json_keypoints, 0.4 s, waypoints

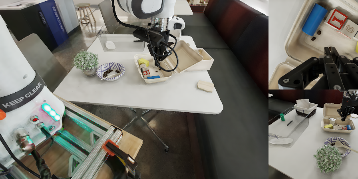R 479 -198 74, 2 -1 -100, 36 93 0, 8. Camera -55 -382 433, 62 37 -69, 49 -87 -3
{"arm": {"points": [476.5, -196.4, 193.9, 474.1, -210.7, 74.0, 484.1, -184.4, 73.9]}}

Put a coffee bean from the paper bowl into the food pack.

{"arm": {"points": [484.8, -197.4, 150.0, 481.4, -207.2, 30.1, 488.4, -188.5, 30.0]}}
